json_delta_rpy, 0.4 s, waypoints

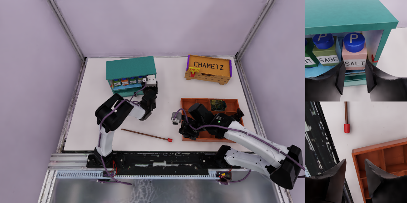R 125 -115 123, 13 56 -82, 97 -24 0, 40. L 442 73 126, 100 6 -1, 6 -100 0, 38. Camera -159 29 954, 49 3 -87, 1 -100 -2

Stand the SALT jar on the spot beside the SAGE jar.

{"right": {"position": {"x": -0.2, "y": -0.1, "z": -0.1}, "rotation": {"roll": 0.0, "pitch": 0.1, "yaw": -0.1}, "grip": 0.44}, "left": {"position": {"x": 12.8, "y": 2.9, "z": -2.5}, "rotation": {"roll": -0.1, "pitch": -0.1, "yaw": 0.0}, "grip": 0.00}}
